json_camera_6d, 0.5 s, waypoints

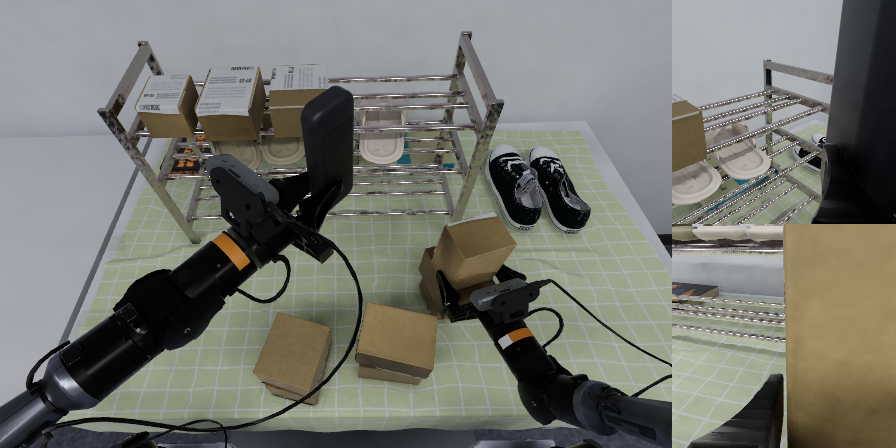R 235 82 645, -28 -68 68, 96 -25 15, 94. L -14 -51 444, 68 -61 41, 73 54 -42, 24. Camera 749, -3 -58 -82
{"right": {"position": [0.235, 0.082, 0.645], "rotation": [-0.070, -0.687, -0.723, 0.957, -0.250, 0.145], "gripper": 0.094}, "left": {"position": [-0.014, -0.051, 0.444], "rotation": [-0.035, -0.585, -0.810, 0.731, 0.538, -0.420], "gripper": 0.024}}

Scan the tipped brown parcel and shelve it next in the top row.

{"right": {"position": [0.232, 0.063, 0.628], "rotation": [-0.069, -0.682, -0.728, 0.957, -0.251, 0.144], "gripper": 0.095}, "left": {"position": [-0.014, -0.051, 0.444], "rotation": [-0.035, -0.584, -0.811, 0.731, 0.538, -0.419], "gripper": 0.000}}
